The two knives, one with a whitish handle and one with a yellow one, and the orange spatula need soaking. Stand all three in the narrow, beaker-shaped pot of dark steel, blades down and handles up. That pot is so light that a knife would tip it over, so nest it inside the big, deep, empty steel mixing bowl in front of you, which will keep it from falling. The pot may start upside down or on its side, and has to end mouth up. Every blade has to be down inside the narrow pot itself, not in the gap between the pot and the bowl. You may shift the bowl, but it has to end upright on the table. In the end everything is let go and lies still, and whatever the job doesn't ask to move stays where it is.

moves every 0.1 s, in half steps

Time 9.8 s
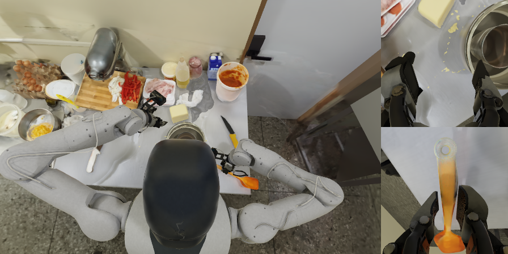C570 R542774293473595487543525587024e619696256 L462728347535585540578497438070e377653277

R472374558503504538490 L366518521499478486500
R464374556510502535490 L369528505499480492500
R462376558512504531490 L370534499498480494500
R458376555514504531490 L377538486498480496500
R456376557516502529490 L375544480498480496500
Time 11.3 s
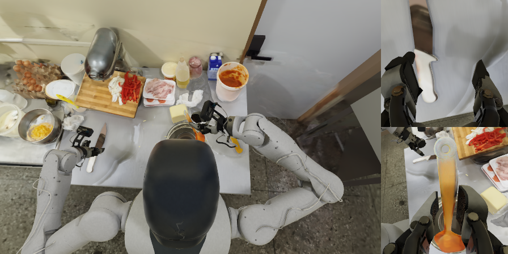C570 R496694330408527529534515593024e616692265 L376766318513589544597498476070e370711212

R432496497514504525490 L420556438496486506500
R450502495509502517490 L434548445494488504500
R474500498505502508490 L452532463496492502500
R488504493 L466522474498494502500
L483512487
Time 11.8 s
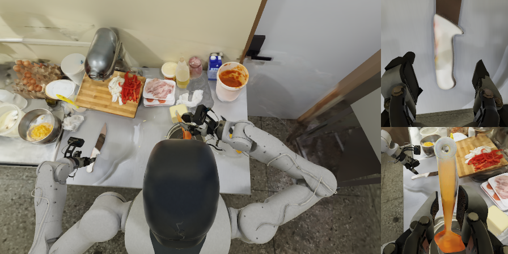C570 R488693330407515532534513593024e614695268 L363775309507590542599500483070e375712205

L492504493
L496502498
L496502498
hold
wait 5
R485516509496500496490 L500520496
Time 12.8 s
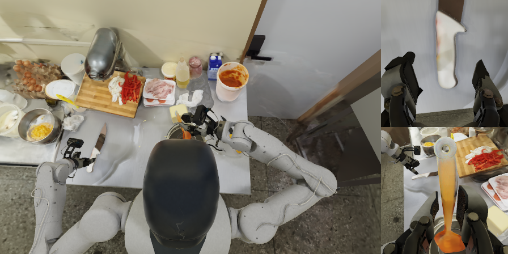C570 R488694330407515532534513593024e614695268 L362776308507590542599500484070e375712204

R473532516492500493490 L502540494
R479564515494500496490 L504556496
R491588507 L506556504
R500606506 L506548504
R500606506 L506538506
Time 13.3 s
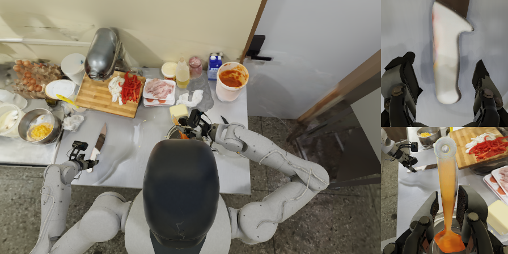C570 R484712332407518532534513593024e611700272 L362788308507590542599500484070e376714205

R498596504494502498490 L502520506
R496586502492502495490e490540499 L502506504
R496570504494502496490e490536501
R496562506492500495490
R494556506491500491490
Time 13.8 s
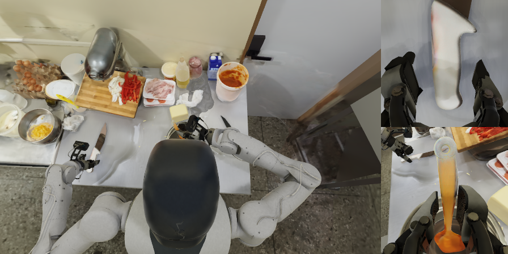C570 R483730333408524531535516592024e609708272 L362790308507591542599500484070e376715206

R494558506491502487490
R494548504493502489490
R494542502493500491490
R496524502494500496529
R500510502498500498529
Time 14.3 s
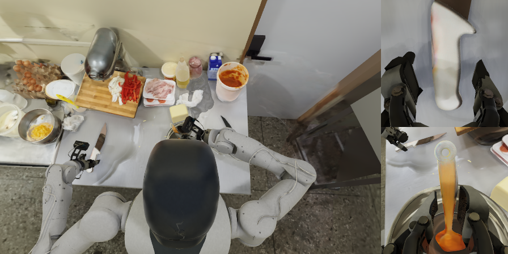C570 R481739333410531530536519591027e607709275 L363790308507591542599500484070e375715206

R502504502498500500524
R502504502498502500506
R502504502
hold
hold
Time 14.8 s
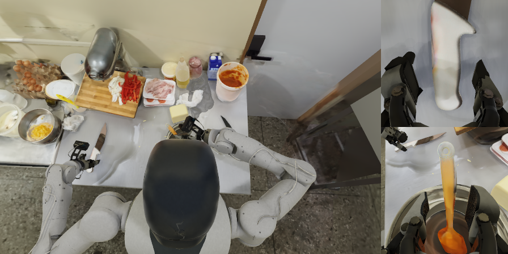C570 R481739334410532530537519591051e607709274 L363790308507591542599500484070e375715206

hold
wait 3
R518488495 L500500500500502500460
R537474488 L500500500500502500460
R573454487500504494500 L500500498500500500460
R597444484497506490500 L498500498500500500460
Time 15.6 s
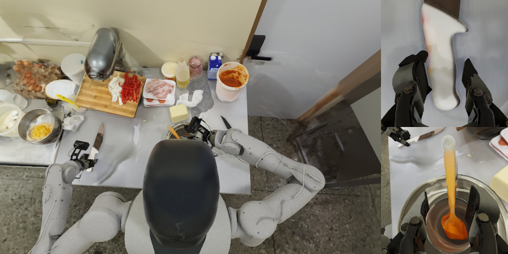C570 R488736331411534529537521590051e611706269 L363790309507590542599500483042e375715206

R612456500488520473510 L500500498500500500460
R619476514479530456510 L500500498500500500460
R611484517475532452507 L508482497512506503490
R605492523475534452500 L518462493522510507490
R605516517477536454500e500488504 L532434494535520510490
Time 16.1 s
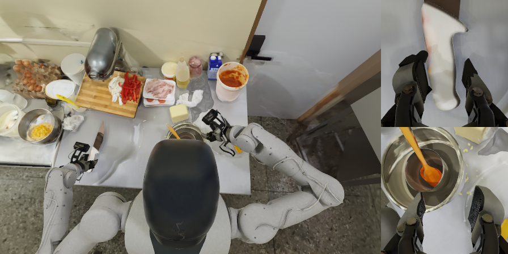C570 R520734332442573537569519570061e618694260 L365784308507585552597506477042e380715200

R609534513481536459500e500498500 L542416497547530511490
R604560505484532469500 L544416503549538509490
R600576501490528475500 L543424509545544509490
R601594491491526481500 L545430523542550509490
R593600486495524488500 L546436529540552509490
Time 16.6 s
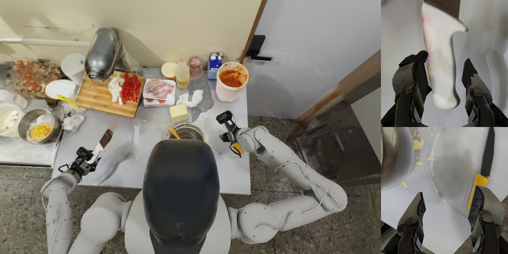C570 R546752333472587540587506548061e620695254 L379765311528560575580529447042e389715191

R589602484497524490500 L558434538539552511490e461476519
R587602482497522490500 L573432541539554515490e442456524
R573588485497518492500 L596438537533556520490
R563574486496516494500 L604436539534554524490
R545552491498512494500 L613430544536554525490e447474549
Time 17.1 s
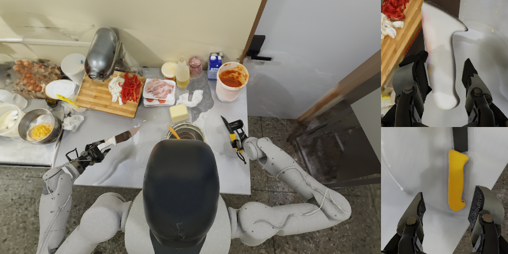C570 R563773330485589542594501533061e622696245 L400748320555542572542561433042e379710199

R535538492498508496500 L615432544534552526490e442472560
R516518497 L618438540534550528490
R510506501 L617436542534548526490
R504500502 L620434540534548528490
L620432538536548530490
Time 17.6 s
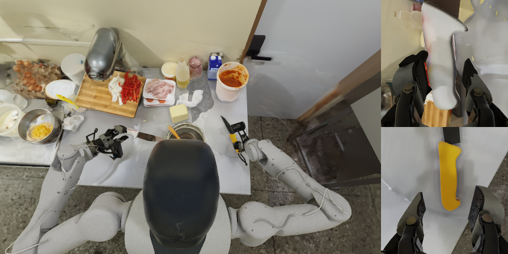C570 R566776330486590542595500531061e622696244 L428732330573539556496585447042e366703218

L618432536540548531490
L616434534540546531490
L614436528542546531490
L613434524544546533490
L603438517546542533490
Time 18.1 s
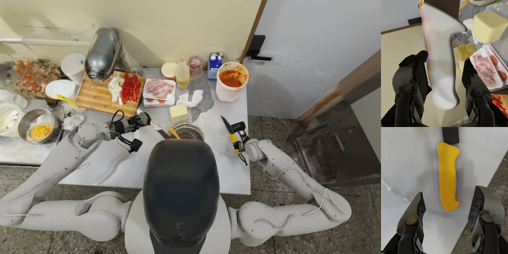C570 R567776330487590542595500531061e622696244 L456716338581542540458590491042e359684247

L597438515550540531490
L588440506552538528490
L582440502554536528490
L571444493554534526490
L565444486557534524490
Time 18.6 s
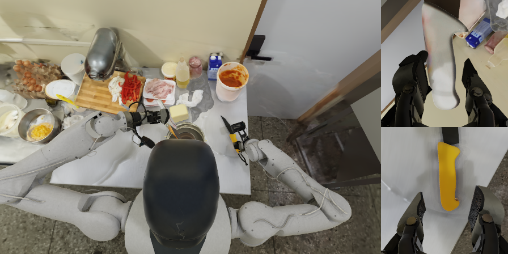C570 R567776330487590542595500531061e622696244 L475704339582545535444571542042e364666263

L559448484557534522490
L559448482555532520490
L549454483545526517490
L543460485539522515490
L533470490529516510490
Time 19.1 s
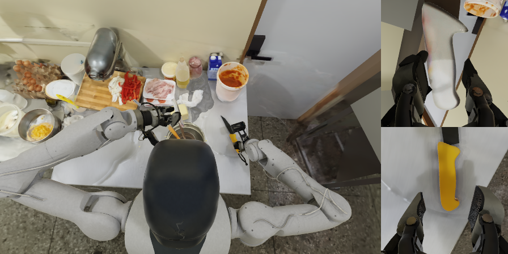C570 R567776330487590542595500531061e622696244 L488693336583544533451532581042e370656269

L525478492520512505490
L512488495510506503490
L504492498
L502496500
L502496500
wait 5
R498520502 L502500500504512502490
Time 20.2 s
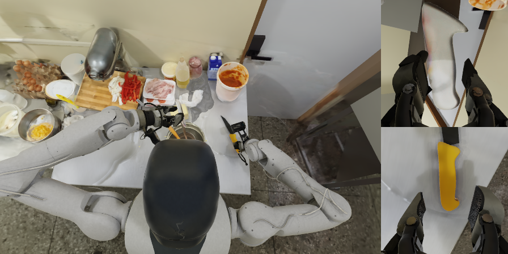C570 R567776330487590542595500531061e622696244 L490691335584544533453526585042e371654270

R498540504 L502500500508522505490
R496554502 L502540504506516504490
R494558504 L506576502504510502490
R494550502 L506600494498506502490
R494542502 L507600490
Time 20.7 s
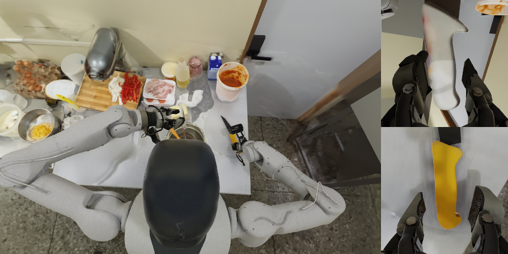C570 R567787331487590542595499531061e621700248 L491701335586544525464519591042e373656274

R496522502 L507596490
R496508500 L509594493
R496500500 L506582496492500501490e522500534
R496500500 L504568498490500501490e524494530
L504558506488502501490
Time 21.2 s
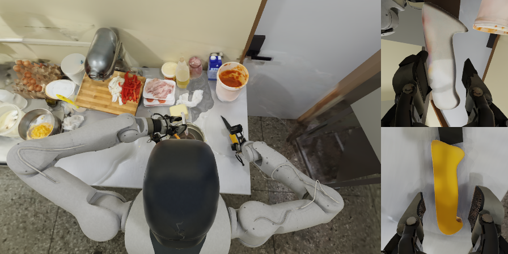C570 R567790331487590542595499531061e620701249 L494722335587545522464523591042e378658283

L505554510484502501490
L503546514482500501490
L503538512484500501490
L501522508492500501529
L502510500498500500529
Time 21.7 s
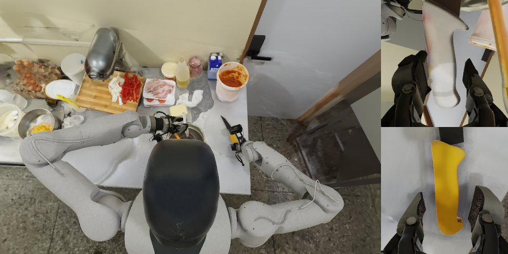C570 R566790331487590542595499531061e620701249 L494730338586547517464533588053e382660288

L500502496500502500526
L500504496498502500507e506492502
L500504498
L498506498
L498504498
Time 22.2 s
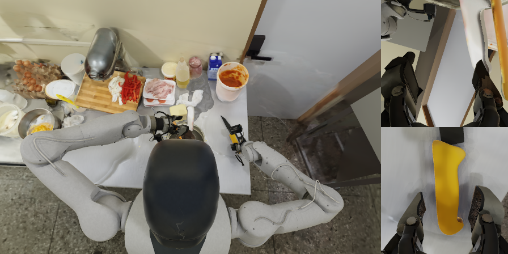C570 R566790331487590542595500531061e620701249 L495730338587547517465533588070e383659289

hold
hold
hold
hold
hold
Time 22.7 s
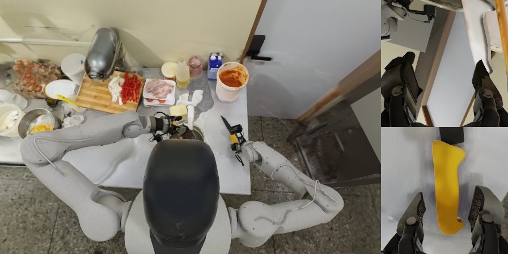C570 R566790331487590542595500531061e620701249 L494731337587547516465533588070e382659288

hold
hold
R500500500500498500460 L484484497
R500500500500498500460 L466468494
R500500500500500500460 L436450496500494500500
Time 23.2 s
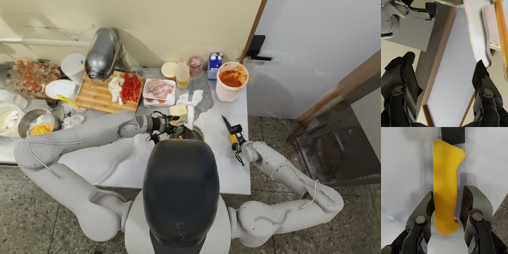C570 R566790331486590542595500532035e620701249 L489727336586548516465534587070e379659283

R500500500500500500466 L414440496500492502500
R500500500500500500466 L393452515498480506500
R500500500500500500466 L381470534493470508500
R501478510502498498490 L379488544491462509500
R503456522504496498490 L380496550491458509500
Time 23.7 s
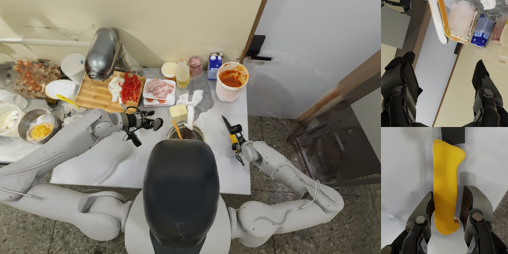C570 R566790331487590541595499532035e620700249 L464720341578555530446535577070e365664264

R497416546514488495490 L384498548489460509500
R492392556523480491490 L386500548489462509500e481538457
R478374563535468490490 L403498542493468510500
R472370562543460487490 L419500535495472508500
R466374560549456485490 L444498524496482504500
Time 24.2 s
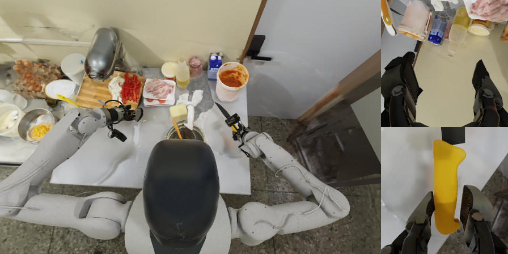C570 R561761346480578560581479554035e621696248 L437721352560565547422534552070e360673254

R462378558549454485490 L459500515496488504500
R458384551547454483490 L479500509498492502500
R459386549549454481490 L494500504
R453390543548450479490
R451392541544450479490
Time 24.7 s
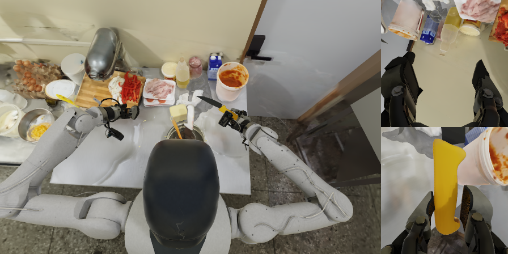C570 R548733357460554574546442567035e622694248 L433721354557566549419534549070e360674253

R445396538542452475490
R440402532540452473490e489508539
R430412521536450468490e487510547
R429424515534452466490
R424434505533452462490
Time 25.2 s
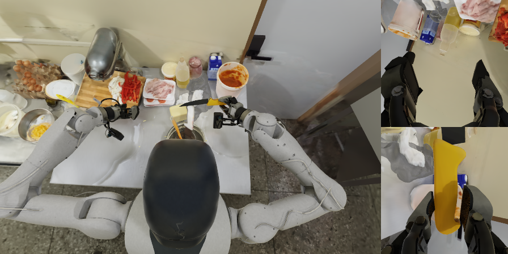C570 R532713362442545567495415553035e619694258 L433721354557566549419534548070e360674253

R422438499533454460490
R422446491533454458490
R425454485531456456490
R427466479529458452490
R428472475531458452490
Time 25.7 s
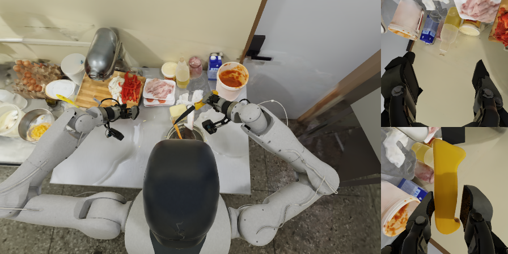C570 R514704358438554556444419517035e612688272 L433721354557566549419534548070e360674253

R428476471531460452490
R432480469529462450490e463418538
R432482465530460448490e460404533
R436482468534460446490
R436486468532462448490
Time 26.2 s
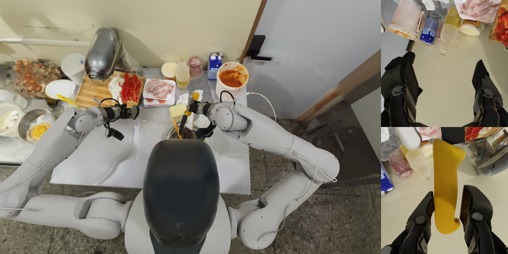C570 R499701350447567552415453474035e602670281 L433721354557566549419534548070e360674253

R434488466529462450490
R442488468527468456490e439408508
R452490475523474463490e442416498
R467492484516480473490
R477492490511486481490
